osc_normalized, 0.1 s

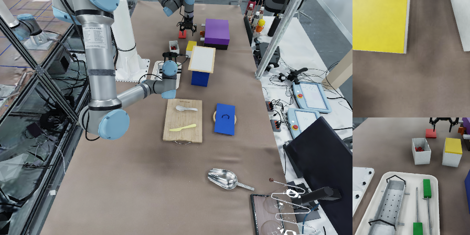R 323 -197 176, -7 70 -71, 100 9 -1, 45. L 424 416 71, 1 3 -100, -100 7 -1, 84. Camera 419 -1121 994, -3 57 -82, 100 7 1

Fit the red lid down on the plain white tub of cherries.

[0.000, 0.000, 0.000, 0.000, 0.000, 0.000, -0.02, -0.066, 0.141, -0.022, -0.011, -0.001, 0.014, -0.93]
